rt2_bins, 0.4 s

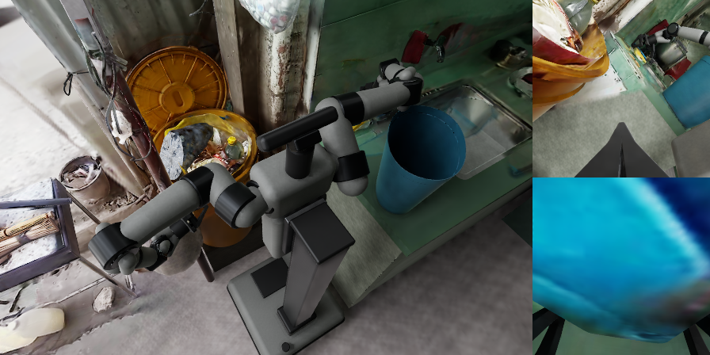R 378 -648 29, 29 -24 -93, 35 93 -13, 89. L 256 203 21, 29 -96 0, -61 -18 77, 0. Base. Camera -309 272 991, 49 -27 -83, -50 -87 -1

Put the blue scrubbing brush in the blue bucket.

0 130 129 130 130 126 128 156 128 128 128 128 128 128 255 128 128 128
